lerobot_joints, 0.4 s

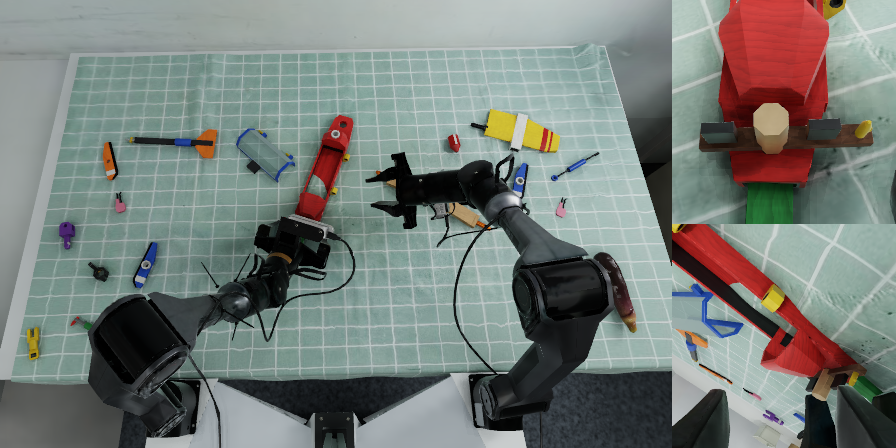R joints 9 108 -65 67 46 28, 386 -88 107, 25 72 -65, -83 -18 -52, 44. L joints -46 102 -38 -54 -25 31, 323 66 37, 69 -23 -69, -33 -94 -2, 96. Camera 6 0 928, 36 -1 -93, -2 -100 0
{"right_j1.pos": 8.6, "right_j2.pos": 107.6, "right_j3.pos": -64.5, "right_j4.pos": 66.6, "right_j5.pos": 46.5, "right_j6.pos": 27.7, "right_grip.pos": 43, "left_j1.pos": -45.9, "left_j2.pos": 102.5, "left_j3.pos": -38.2, "left_j4.pos": -53.8, "left_j5.pos": -24.9, "left_j6.pos": 31.4, "left_grip.pos": 94}

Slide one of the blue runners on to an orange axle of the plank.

{"right_j1.pos": 2.0, "right_j2.pos": 106.4, "right_j3.pos": -70.6, "right_j4.pos": 48.0, "right_j5.pos": 49.7, "right_j6.pos": 21.7, "right_grip.pos": 37, "left_j1.pos": -46.3, "left_j2.pos": 100.6, "left_j3.pos": -37.7, "left_j4.pos": -56.4, "left_j5.pos": -23.9, "left_j6.pos": 33.8, "left_grip.pos": 94}
